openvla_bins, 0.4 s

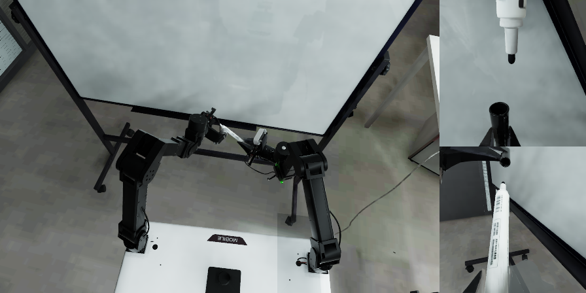R 89 -24 1154, -88 -41 22, 46 -74 49, 15. L -49 -128 1108, 24 -56 79, -56 59 59, 12. Camera 980, 2 -51 -86

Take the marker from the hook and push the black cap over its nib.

128 128 128 128 128 127 0 128 128 128 128 128 128 14
